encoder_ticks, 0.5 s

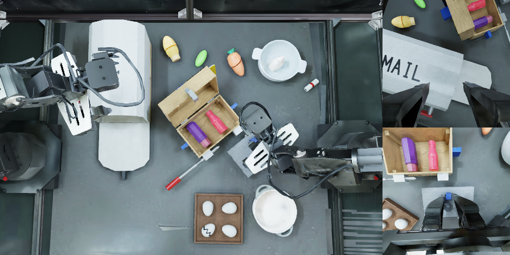R joints 3 -9 51 -31 37 79, 41 -181 60, 28 25 -93, 62 -78 -2, 14. L joints 25 -23 25 -3 66 6, 123 187 243, 11 -35 -93, -95 -31 1, 45. Camera -8 0 851, 11 -1 -99, 0 -100 1
2086,1951,2630,1698,2467,2951,14,2328,1782,2338,2019,2801,2114,45

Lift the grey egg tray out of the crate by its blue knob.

2094,1990,2645,1657,2430,2996,0,2328,1782,2338,2019,2801,2114,46
